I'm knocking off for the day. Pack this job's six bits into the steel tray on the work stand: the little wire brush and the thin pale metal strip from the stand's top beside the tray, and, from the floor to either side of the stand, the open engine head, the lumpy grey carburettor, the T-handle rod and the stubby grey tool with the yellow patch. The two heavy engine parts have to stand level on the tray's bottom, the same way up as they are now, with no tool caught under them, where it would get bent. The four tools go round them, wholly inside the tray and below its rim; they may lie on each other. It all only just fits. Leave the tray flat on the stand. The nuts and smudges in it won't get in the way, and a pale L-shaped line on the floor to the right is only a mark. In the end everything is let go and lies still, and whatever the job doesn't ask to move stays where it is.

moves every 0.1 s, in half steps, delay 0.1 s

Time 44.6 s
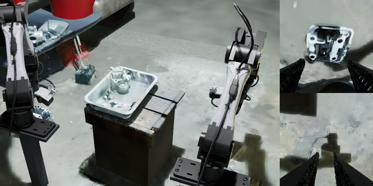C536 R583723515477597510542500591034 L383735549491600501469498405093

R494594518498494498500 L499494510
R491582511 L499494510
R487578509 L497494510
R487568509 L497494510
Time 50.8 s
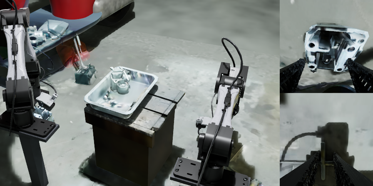C536 R576765523478597508538501592034 L383742550490599504470501405093

R493514487 L502516498
R493514487 L502516496
R493514487 L502516496
R493514487 L502516496
R493514487 L502516496
R493514487 L502516496
R493514487 L500514496
R493514487 L500508498
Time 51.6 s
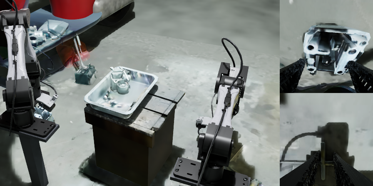C536 R576765523478597508538501592034 L383744550490599503470500405093

R493514487
R493514487
R493514487
R493514487
R493514485
R493514487
R493514487496500504466 L500500500500502500460
R493514487496500504466 L500500500500502500460
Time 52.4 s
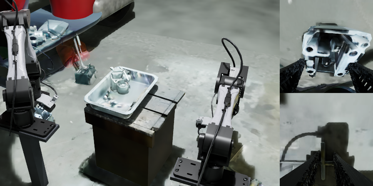C536 R576765523478597509538500592014 L383744550490599502470499405075

R500500500500500500500 L500500500500500500500
R500500500500500500507
R500500500500500500507
R500500500500500500505 L500500500500500500514
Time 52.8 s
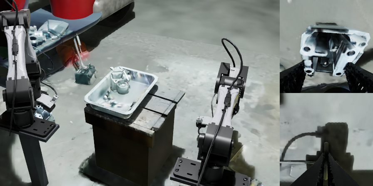C536 R576765524479597509538500592013 L383744550490599503470500405075

hold
L500500500500500500496
L500500500500500500487
L500500500500500500494
